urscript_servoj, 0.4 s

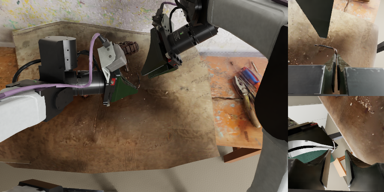R joints 16 122 99 -59 -57 0, 340 17 144, -16 82 -54, 26 -50 -83, 29. L joints -8 80 37 5 57 29, 293 55 126, 30 -89 -34, -93 -35 9, 2. Camera 54 -6 550, 46 6 -89, 6 -100 -4
servoj([0.2879, 2.1234, 1.7282, -1.0346, -0.9902, 0.0030]) # right
rq_move(169) # right
servoj([-0.1402, 1.3943, 0.6376, 0.0809, 1.0005, 0.5054]) # left
rq_move(250) # left

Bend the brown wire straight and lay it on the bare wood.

servoj([0.3182, 2.1051, 1.7076, -0.9902, -0.9899, 0.0241]) # right
servoj([-0.1425, 1.3926, 0.6376, 0.0825, 1.0005, 0.5037]) # left
rq_move(255) # left
